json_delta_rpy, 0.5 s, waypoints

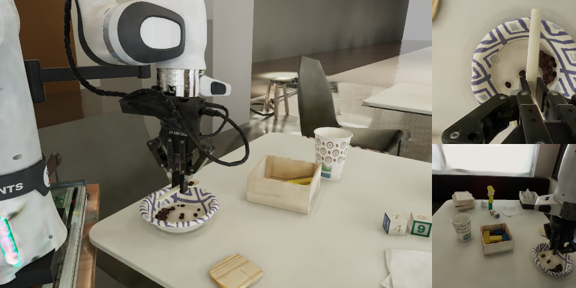R 269 63 74, -6 -11 -99, -79 61 -1, 13. Camera 172 -532 376, 26 90 -34, 96 -27 0

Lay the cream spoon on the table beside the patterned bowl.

{"arm": {"position": {"x": 96.5, "y": 127.4, "z": -10.9}, "rotation": {"roll": 6.8, "pitch": -4.1, "yaw": 0.2}, "grip": 0.00}}
